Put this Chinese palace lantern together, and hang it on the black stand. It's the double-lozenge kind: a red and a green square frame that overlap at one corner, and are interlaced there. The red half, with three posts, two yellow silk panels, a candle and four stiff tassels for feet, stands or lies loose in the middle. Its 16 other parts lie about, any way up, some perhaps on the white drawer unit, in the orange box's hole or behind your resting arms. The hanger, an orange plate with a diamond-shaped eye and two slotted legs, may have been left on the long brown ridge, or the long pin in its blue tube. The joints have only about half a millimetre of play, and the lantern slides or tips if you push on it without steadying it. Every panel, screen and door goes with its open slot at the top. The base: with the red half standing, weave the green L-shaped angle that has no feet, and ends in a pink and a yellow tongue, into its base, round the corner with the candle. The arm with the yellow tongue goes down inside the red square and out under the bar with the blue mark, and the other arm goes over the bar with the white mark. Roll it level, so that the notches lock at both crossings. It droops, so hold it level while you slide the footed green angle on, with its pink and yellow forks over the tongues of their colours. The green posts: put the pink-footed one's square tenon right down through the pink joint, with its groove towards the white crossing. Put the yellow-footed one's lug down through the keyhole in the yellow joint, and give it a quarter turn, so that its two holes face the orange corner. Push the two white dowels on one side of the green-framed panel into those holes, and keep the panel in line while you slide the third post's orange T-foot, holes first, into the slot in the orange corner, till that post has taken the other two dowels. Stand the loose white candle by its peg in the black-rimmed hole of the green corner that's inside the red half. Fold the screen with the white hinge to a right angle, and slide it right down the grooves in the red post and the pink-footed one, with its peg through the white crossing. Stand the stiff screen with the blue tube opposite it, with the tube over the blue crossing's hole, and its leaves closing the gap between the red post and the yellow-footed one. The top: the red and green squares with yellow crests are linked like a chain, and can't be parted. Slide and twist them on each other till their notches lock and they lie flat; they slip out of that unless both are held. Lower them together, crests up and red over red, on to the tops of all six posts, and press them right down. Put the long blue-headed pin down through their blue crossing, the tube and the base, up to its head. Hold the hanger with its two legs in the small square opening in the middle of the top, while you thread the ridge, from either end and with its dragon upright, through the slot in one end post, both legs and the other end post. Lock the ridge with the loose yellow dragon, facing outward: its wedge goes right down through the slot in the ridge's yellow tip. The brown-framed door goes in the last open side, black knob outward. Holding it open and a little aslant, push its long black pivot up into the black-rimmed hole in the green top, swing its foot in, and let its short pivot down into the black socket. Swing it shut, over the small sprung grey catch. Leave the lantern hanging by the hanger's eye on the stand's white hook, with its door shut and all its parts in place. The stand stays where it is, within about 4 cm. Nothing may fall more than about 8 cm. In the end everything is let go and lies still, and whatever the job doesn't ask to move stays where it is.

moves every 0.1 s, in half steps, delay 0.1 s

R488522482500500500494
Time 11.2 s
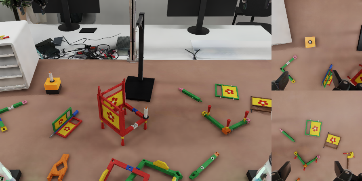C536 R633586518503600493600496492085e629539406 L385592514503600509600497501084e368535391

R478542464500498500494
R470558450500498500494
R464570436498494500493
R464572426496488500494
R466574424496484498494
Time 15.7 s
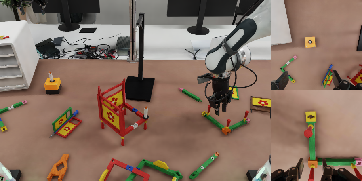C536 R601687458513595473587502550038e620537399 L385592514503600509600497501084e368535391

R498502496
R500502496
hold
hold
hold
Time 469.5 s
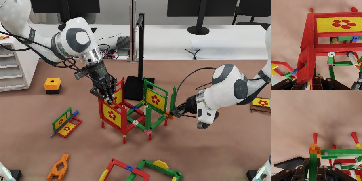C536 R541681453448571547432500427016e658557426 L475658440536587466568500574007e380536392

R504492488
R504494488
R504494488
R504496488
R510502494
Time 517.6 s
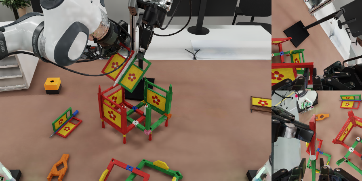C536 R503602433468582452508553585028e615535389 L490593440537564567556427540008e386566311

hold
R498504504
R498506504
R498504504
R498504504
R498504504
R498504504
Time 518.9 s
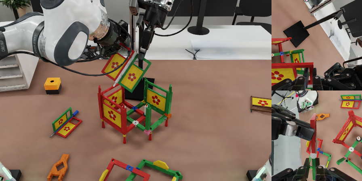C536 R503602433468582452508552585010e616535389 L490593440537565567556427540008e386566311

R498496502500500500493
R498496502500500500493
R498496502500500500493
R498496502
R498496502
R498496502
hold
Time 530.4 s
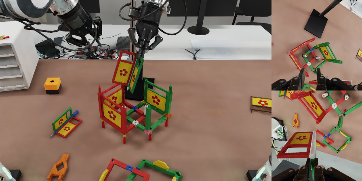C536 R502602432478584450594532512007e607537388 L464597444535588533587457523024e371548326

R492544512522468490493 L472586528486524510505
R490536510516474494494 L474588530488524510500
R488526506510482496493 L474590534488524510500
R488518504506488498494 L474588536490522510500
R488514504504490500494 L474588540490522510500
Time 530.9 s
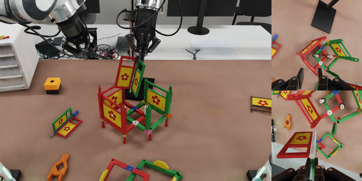C536 R503607434487589456593526526007e602538388 L456611451531593521593466514029e371542337

R488512504504492500494 L474590544492520510500
R488512502502492500494 L474588544492520508500
R490512502502494498494 L474590544492520508505
R490510502 L474592542492520508505
R492506502 L476590540492520508505
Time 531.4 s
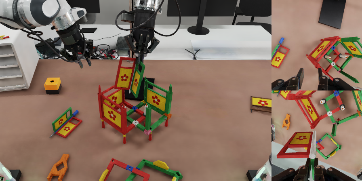C536 R502608434489589457592525529007e600539388 L449625459526596511596473506031e373537350

R494502502 L478590540492520508500
R498496498 L480590542492520508500
R500494496 L484586542492520508500
R502504498502492500494 L486586544492522508500
R504514500508484496494 L488586544490522508500
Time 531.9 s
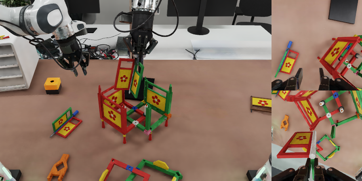C536 R501609435491590458592524531007e598540387 L440640466519598504598481497034e375534366

R506524502512478494494 L490586542490522508500
R508534508516474490494 L492588542490522508500
R510538512518472486494 L492592542490522506500
R512538514518472486494 L494590540490522506500
R510534514518472486494 L496592536488524506500
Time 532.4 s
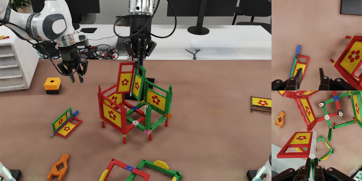C536 R502613435498592462588520544007e595541386 L433655473511599495598489486034e376535384

R510530514518472486494 L496594536488524508500
R510526512518474486494 L498594534488524508500
R510522512516476488494 L500596528486526508500
R508516510514478488494 L504590522486526508500
R508514510512482490494 L508582516486524508500
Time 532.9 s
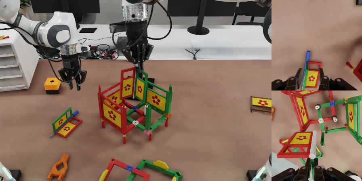C536 R503618436510595471580510559007e591543385 L426671480501599488596496474034e375539403

R508510510510484492494 L512566510486522506500
R506508510508486492494 L516554502488520506500
R508506508508488494494 L520544496490520506500
R506506508508490494494e500502506 L522538490492518506500
R506506508508492494494 L526532488492516504500
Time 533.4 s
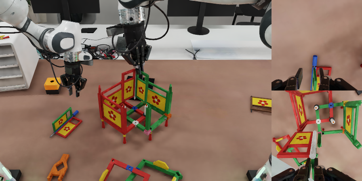C536 R504619436515596475575505566007e589544384 L423682483494598481593499464034e374546416

R506504508506492496494 L526528486492516504500
R506502510506494496494 L524526488494514504500
R506502512506494496494 L524526488494514502500
R506502512506494496494 L524526488494514502500
R504502510504494498494 L524522488494512502500
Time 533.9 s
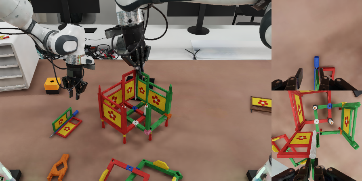C536 R504620436519596479573501568007e588544384 L422685483489597479591501459034e375548420

R504502506 L526518488496510500500
L528512488496508500500
L528510486498508498500
L528508486498506498500
L528506486498506498500
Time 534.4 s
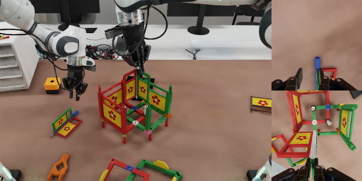C536 R505620438520596480571500570007e588545385 L422687483488597478590502457034e376550422

L524506488
L518506492
L510504496
hold
hold
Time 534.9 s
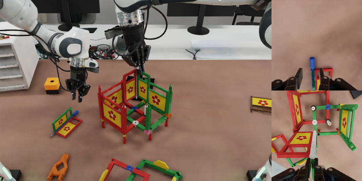C536 R504620437520596480571500570007e588545385 L426688482487597477589501454034e377550423

hold
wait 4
R500502496498498500494
R500504496
R500506496498496500494
R500508496
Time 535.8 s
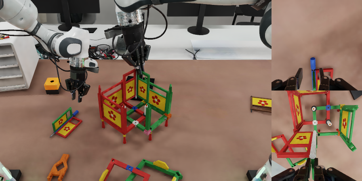C536 R504620438520596480571500571007e588545385 L425688482487597477589501455034e377550423

R500508496498496500494
R500514498
R500518498
R500522498
R500526500
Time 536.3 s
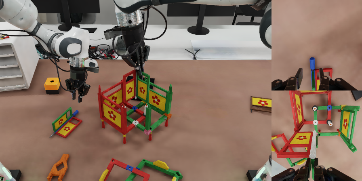C536 R504621437520596480569501572007e588545385 L426688482488596477589501455034e377550423

R500526500
R500526500
R500522500
R500516500
R500512500
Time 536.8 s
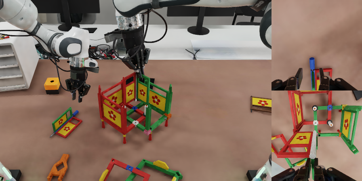C536 R504623437520596480569501572007e588545385 L426688482488597477589500455034e377550423

R498510500
R498510500
R498510500
R498508500
R498504500
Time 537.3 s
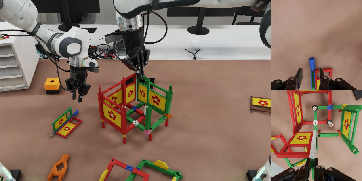C536 R504624437520596480569501572007e588545385 L426688482488597477589500455034e377550423

R496502500
R496502500
R496502500
hold
hold
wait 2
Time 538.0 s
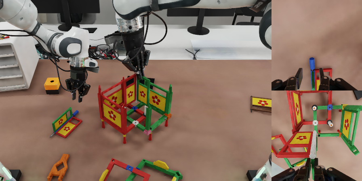C536 R504625437520596480569500572007e588545385 L426688482488597477589500455034e377550423

R498496500
R498496500
R498496500
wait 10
R502502498
R502504500
R502504500
R502504500
R502506500
R502506498
R502508498
R502508498
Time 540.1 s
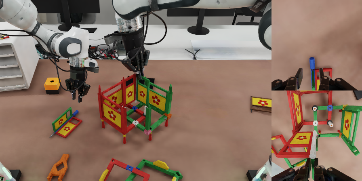C536 R504625437520596480569500572007e588545384 L426688482488597477589500455034e377550423

R502508498
R502510498
R502510498
R502510498
R502512498
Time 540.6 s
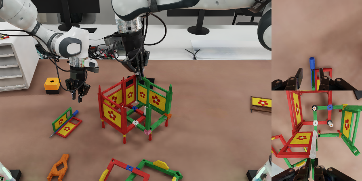C536 R504626437521596480569500572007e587545384 L426688482488597477589500455034e377550423

R502512500
R502510500
R502510500
R502508498
R502508498
R502508498
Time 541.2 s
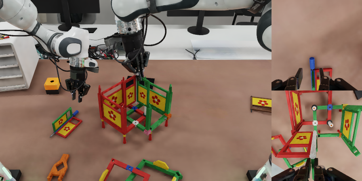C536 R504627437521596480569500572007e587545384 L426688482488597477589500455034e377550423

R502506498
hold
R502498496
R502494496
R502494496
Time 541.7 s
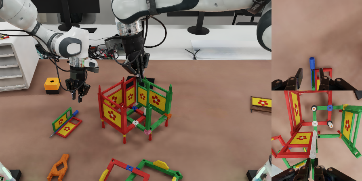C536 R504628437521596480569500572007e587545384 L426688482488597477589500455034e377550423

R502494496
R502494498
R502496498
hold
hold
hold
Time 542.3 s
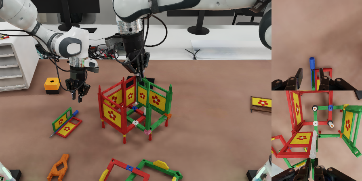C536 R504627437520596480569501572007e588545384 L426688482488597477589500455034e377550423

hold
R500506500
R500510502
R498512502
R498514502
R498520502
R496526502
R496530504
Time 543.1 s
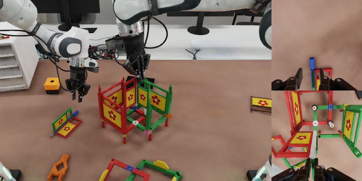C536 R505629437520596480569501572007e588545384 L426688482488597477589500455034e377550423

R496532504
R494532504
R494532504
R492532504
R492530506
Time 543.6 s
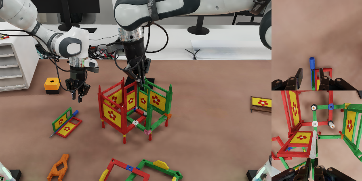C536 R505634437520596480570501572007e588545384 L426688482488597477589500455034e377550423

R492528506
R492528506
R490528506
R490528506500496498493
R490524506
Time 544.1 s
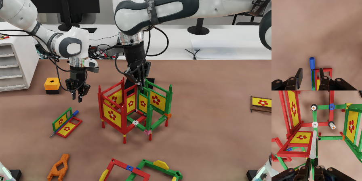C536 R505637437519596480570501572007e587545384 L426688482488597477589500455034e377550423

R492518508
R492514508
R492510508
R492510508
R492510508
R492508508
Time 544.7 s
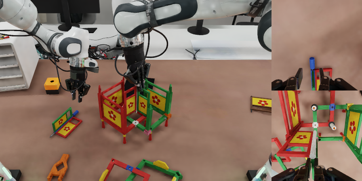C536 R505639437520596480569501573007e586546384 L426688482488597477589500455034e377550423

R494506508
R494502508
R494498508
R496494506
R498492504
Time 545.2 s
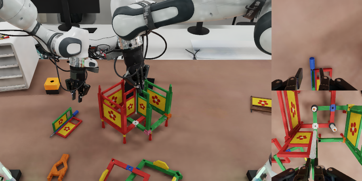C536 R504641437520596480568501573007e585546384 L426688482488597477589500455034e377550423

R500494502
R502494500
hold
hold
hold
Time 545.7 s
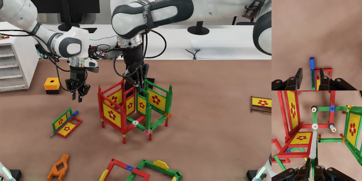C536 R504640438520596480568501573007e584547384 L426688482488597477589500455034e377550423

hold
R502506498
R502510498
R500516498
R500520500
R500526500
R500532500
R500538500
R500540500
R502542500
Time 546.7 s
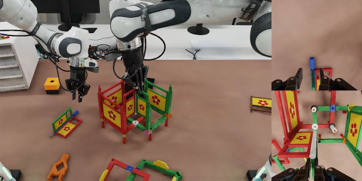C536 R504643438522596480569500573007e583548384 L426688482488597477589500455034e377550423

R504542500
R504542498
R504540498
R502534498
R502532498
